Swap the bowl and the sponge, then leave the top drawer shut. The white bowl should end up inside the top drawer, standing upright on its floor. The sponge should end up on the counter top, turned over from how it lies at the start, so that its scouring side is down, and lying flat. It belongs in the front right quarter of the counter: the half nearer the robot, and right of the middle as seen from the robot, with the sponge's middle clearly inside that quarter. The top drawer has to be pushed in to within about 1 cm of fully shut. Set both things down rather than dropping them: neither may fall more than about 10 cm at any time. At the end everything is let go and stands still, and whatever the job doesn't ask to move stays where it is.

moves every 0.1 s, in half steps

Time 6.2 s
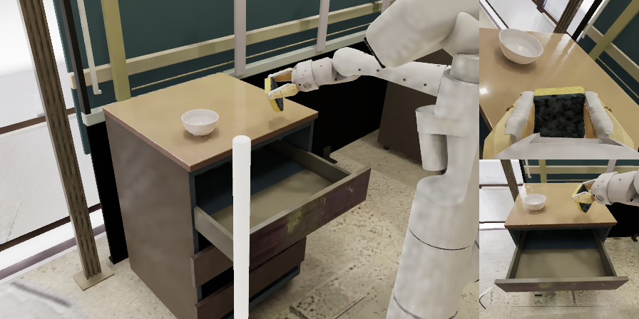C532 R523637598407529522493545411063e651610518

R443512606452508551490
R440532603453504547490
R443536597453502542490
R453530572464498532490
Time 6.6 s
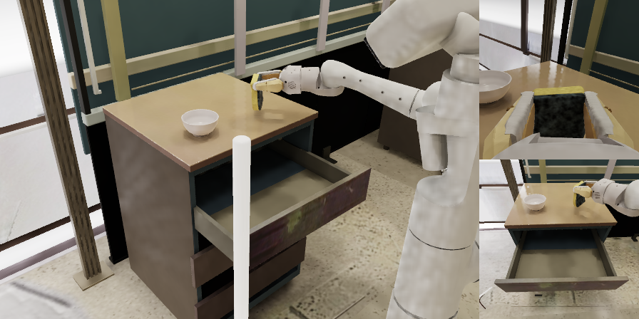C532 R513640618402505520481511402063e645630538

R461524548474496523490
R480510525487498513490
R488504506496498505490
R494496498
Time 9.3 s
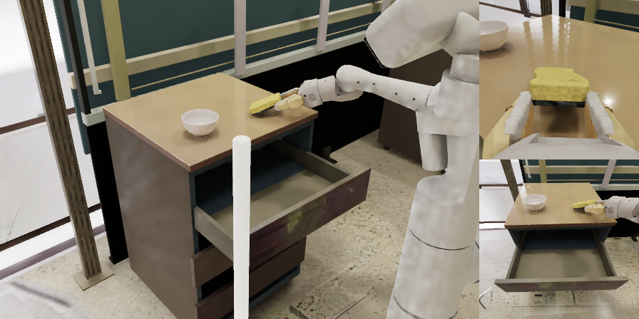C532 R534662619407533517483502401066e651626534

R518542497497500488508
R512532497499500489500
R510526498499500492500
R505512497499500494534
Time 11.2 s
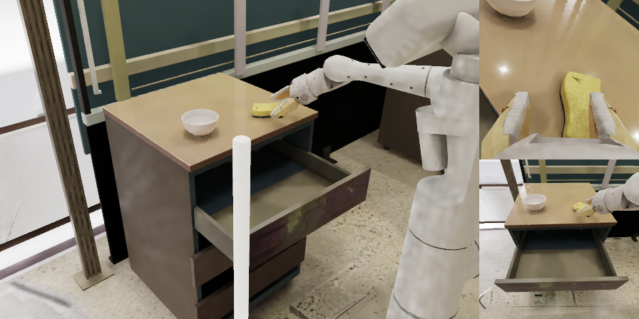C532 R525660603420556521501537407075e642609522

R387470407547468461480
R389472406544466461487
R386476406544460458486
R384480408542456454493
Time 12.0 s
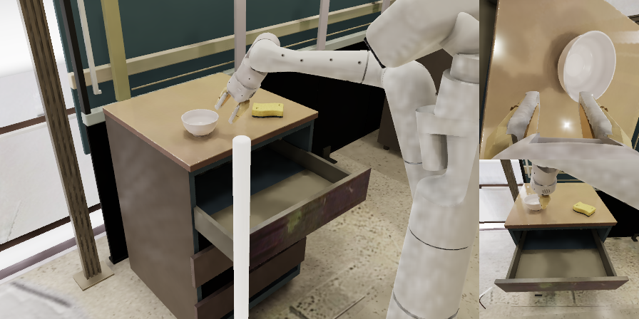C532 R488656571451584524572555457051e607603519

R468500479507486488500
R485502493
hold
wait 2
R489518507
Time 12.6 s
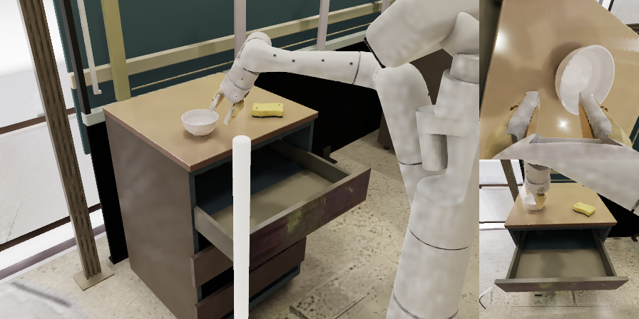C532 R484656569453585524575553461051e602604519

R481536511
R476552514
R475558516
R482546513
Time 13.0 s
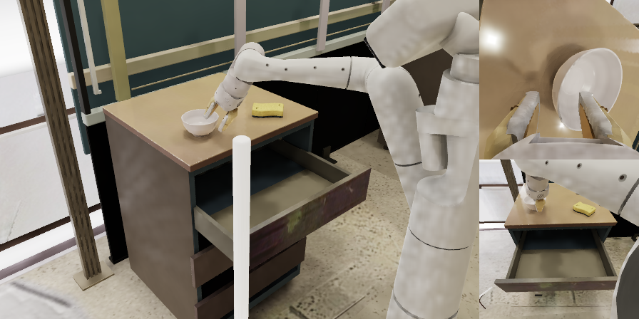C532 R479665572452585524575553461051e598607521

R488532508
R495514503501500498460
R499506502500500500460
R500502497500500500464
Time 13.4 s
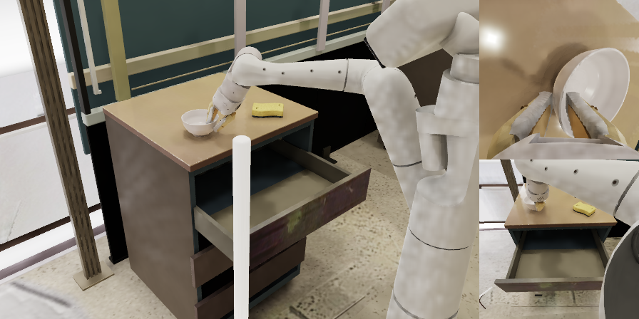C532 R479668573453585524575553461011e596608522

R500502497500500500483
hold
hold
hold
R501486498
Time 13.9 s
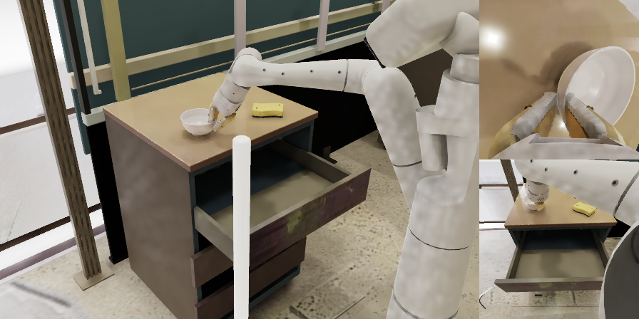C532 R479668573453585524575553461005e596608522

R502474497
R515458491
R525450484
R531456484
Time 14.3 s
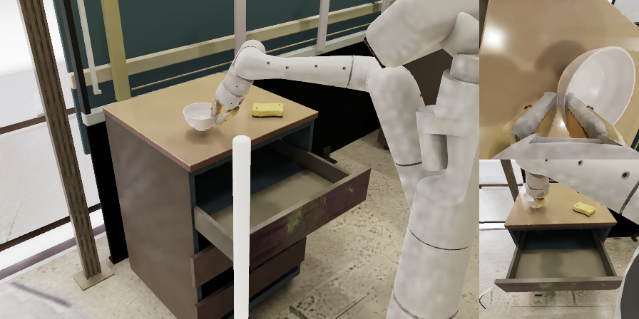C532 R482661571453585524575553461005e599606520

R531466484
R520482491
R508490496
hold
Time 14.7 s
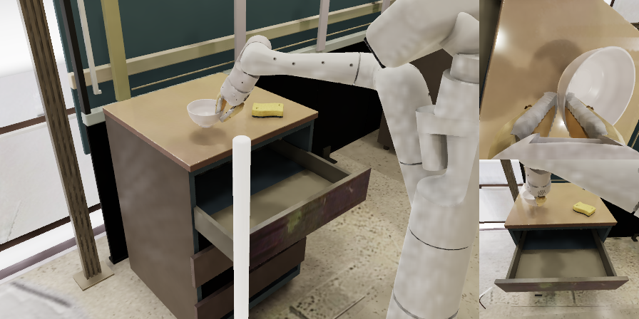C532 R485658570453585525575553461005e603604519

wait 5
R517502483
R532504467
R557502445500504500496
R573504428
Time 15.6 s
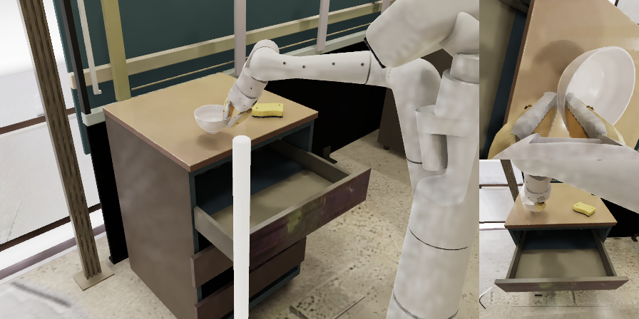C532 R493660560454585524575552459005e612600515

R587504413502504501496
R594504408502506501496
R594512411503506500496
R590520416504508501496
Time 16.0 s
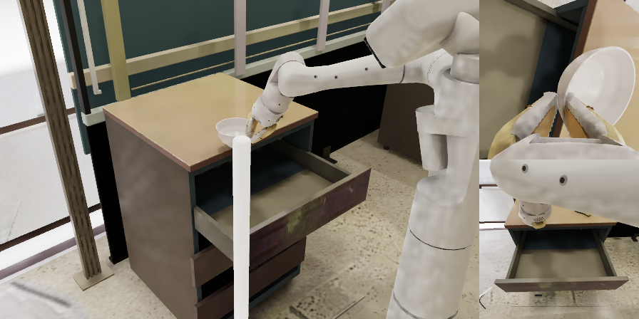C532 R511664542455585527573552455005e631594505

R577548433502510501496
R563570450502510501496
R542602477503508500496
R527618496501504498496
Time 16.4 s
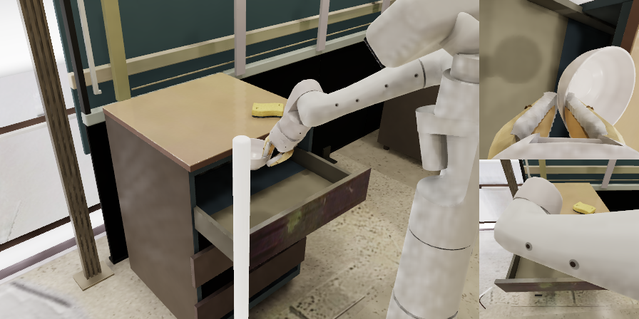C532 R522680534456584531568554451005e638593499

R512634510
R504640521
R501640521
R502638520
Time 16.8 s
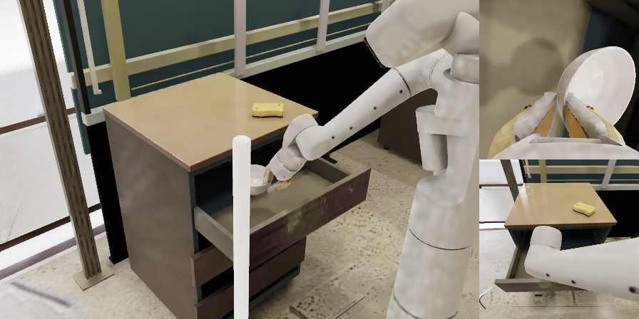C532 R522706537456584531568554450005e629595507

R503618515
R504600511
R502570507
R503554502
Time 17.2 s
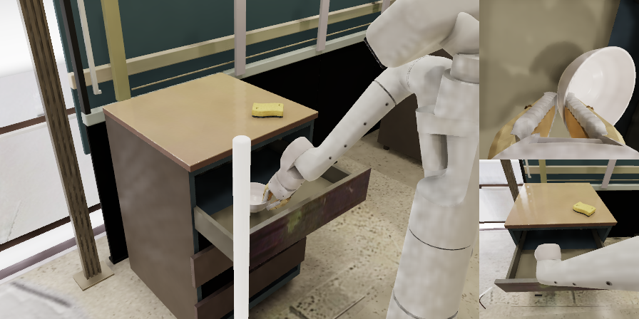C532 R523723540457585531569553450005e620600514

R500534500
R501524498
R501512498500500500536
R501506498500500500536
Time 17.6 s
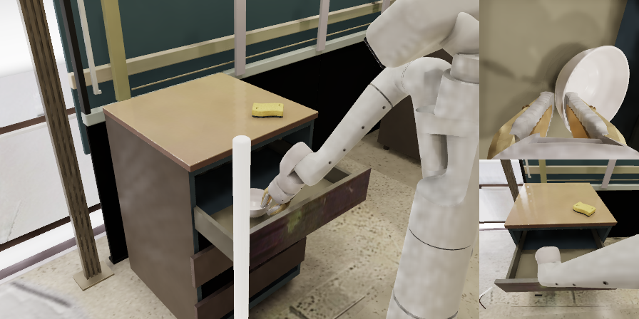C532 R523726540457585531568553450023e618601515

R501504498501500498527
R500504500501500498507
R500504500
R501504498
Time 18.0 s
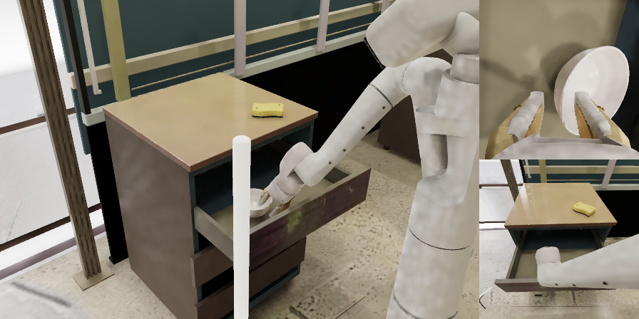C532 R523726540457585531568553450040e618601515

R501504498
hold
hold
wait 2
R507486495
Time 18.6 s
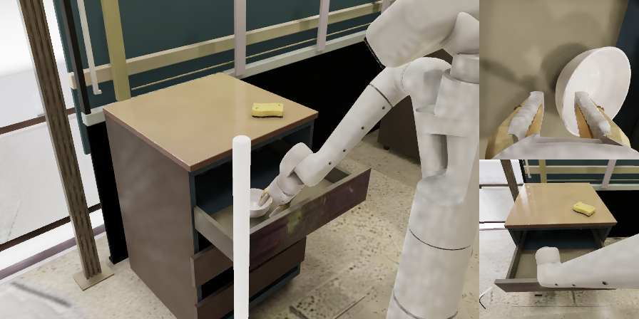C532 R523727539457585531569553450040e618601515

R513470490
R522436489500502500488
R529412490498506499488
R537394483498510499476
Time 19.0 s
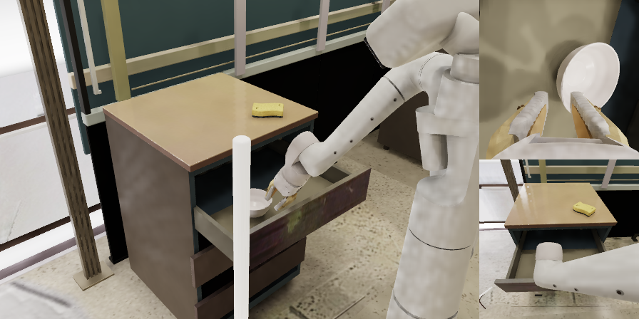C532 R528715536460587530569550448025e628596508

R542390477497512500482
R558410459497512500480
R574432446498512499489
R586464431500512497500
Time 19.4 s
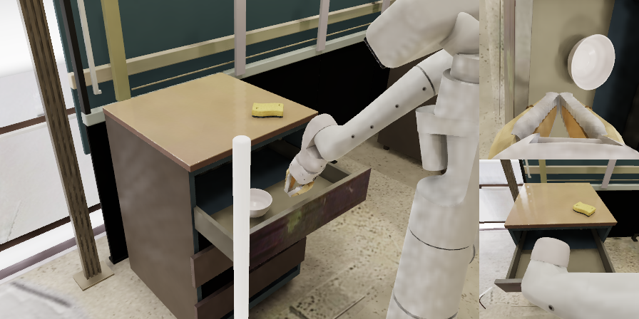C532 R541700526465588531565547440000e643592494

R592484423500512497500
R574514433500508497500
R553532450501506498500
R522558469
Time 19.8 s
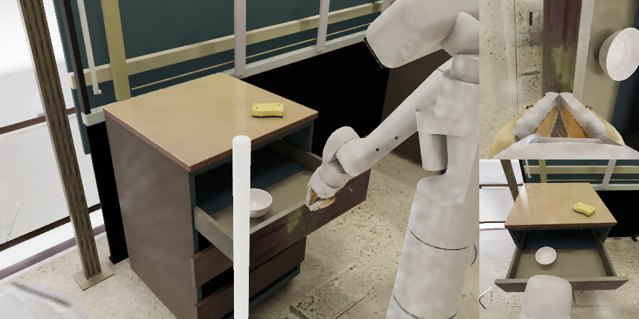C532 R554705514468589533562546436000e651591484

R501572486
R493568492
R492554494
R494528498
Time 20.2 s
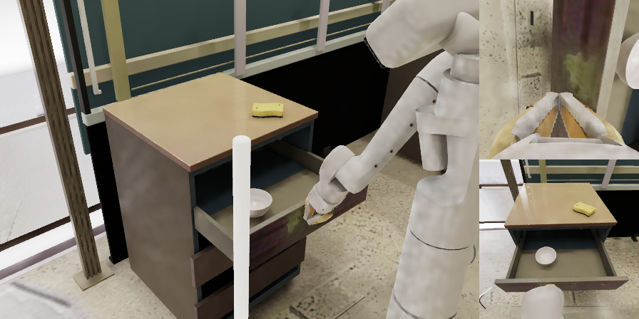C532 R553716513468589533562546436000e644591490

R500512497
hold
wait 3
R492498507
R486498514
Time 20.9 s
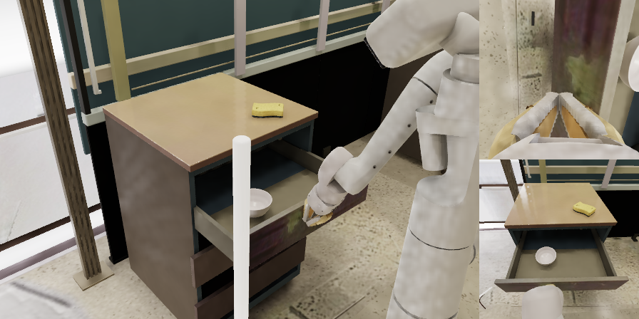C532 R552717513468589532563546437000e642592492

R475500528
R467500538
R456502549500502503500
R446500562503502505500
